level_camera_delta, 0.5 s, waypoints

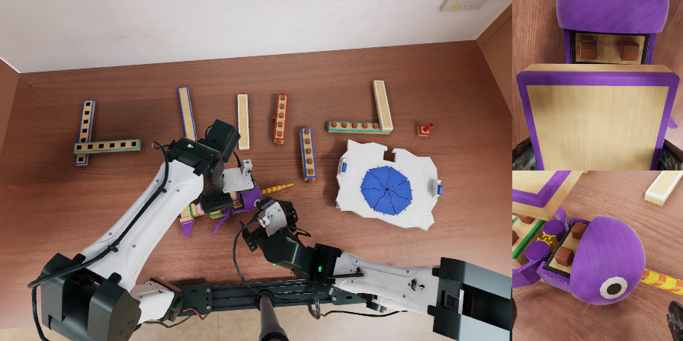R 6 708 127, -51 52 68, 81 3 58, 96. L -97 667 169, 0 100 2, 29 2 -96, 63. Camera 786, 0 95 32, 100 0 0

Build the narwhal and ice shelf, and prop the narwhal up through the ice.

R499512497504504499501 L505519496497504501459
